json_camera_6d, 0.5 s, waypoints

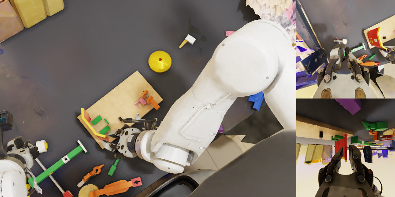R -110 120 936, -68 1 73, -27 93 -25, 17. L -312 121 821, -13 -24 96, 97 -24 7, 0. Camera 1001, 0 -27 -96
{"right": {"position": [-0.110, 0.120, 0.936], "rotation": [0.681, 0.367, 0.633, -0.265, 0.930, -0.254], "gripper": 0.017}, "left": {"position": [-0.312, 0.121, 0.821], "rotation": [-0.214, -0.942, -0.259, 0.968, -0.240, 0.073], "gripper": 0.000}}

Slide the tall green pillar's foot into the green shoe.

{"right": {"position": [-0.093, 0.111, 0.920], "rotation": [0.647, 0.427, 0.632, -0.316, 0.904, -0.288], "gripper": 0.017}, "left": {"position": [-0.312, 0.126, 0.825], "rotation": [-0.153, -0.961, -0.232, 0.982, -0.174, 0.070], "gripper": 0.035}}
